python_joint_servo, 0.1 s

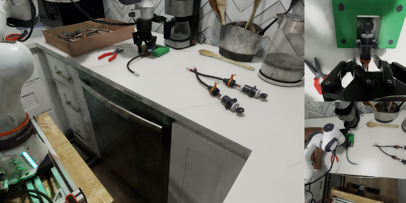R joints 68 66 -84 -92 64 94 149, 636 134 20, -6 -1 -100, 16 -99 0, 50. Camera 37 -607 392, 54 61 -58, 75 -67 -2
arm.servo_j([1.189, 1.146, -1.463, -1.614, 1.120, 1.645, 2.605])
arm.gripper.move(0.050)

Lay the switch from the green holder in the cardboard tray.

arm.servo_j([1.196, 1.148, -1.463, -1.627, 1.136, 1.667, 2.598])
arm.gripper.move(0.010)
